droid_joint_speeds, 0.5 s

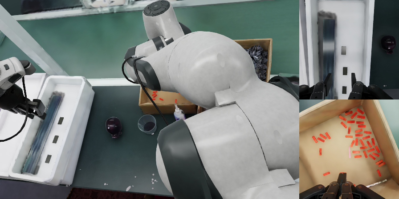R joints 16 44 9 -89 -6 131 -42, 642 -24 58, -2 2 -100, 93 -38 -3, 4. L joints 37 -14 -28 -144 -8 131 18, 436 376 219, 0 0 -100, -5 -100 0, 40. Camera 153 -195 866, 45 28 -85, 13 -96 -25

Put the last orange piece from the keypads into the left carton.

[0.00, 0.07, 0.00, 0.02, -0.01, 0.04, -0.03, 1.00, 0.00, 0.00, 0.00, 0.00, 0.00, 0.00, 0.00, 0.55]
